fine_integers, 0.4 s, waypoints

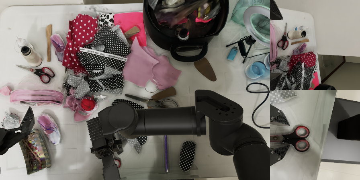R 193 97 15, -24 -4 -97, -16 99 0, 44. L 378 331 254, 80 -21 -56, -27 -96 -3, 108. Camera 224 0 1029, 18 -2 -98, -12 -99 0
19288,9667,1535,2291,-28864,275,4439,37799,33076,25439,26558,-3849,14203,10800

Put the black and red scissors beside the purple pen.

19171,9660,1039,2350,-28864,275,4563,37799,33075,25439,26557,-3849,14203,10800
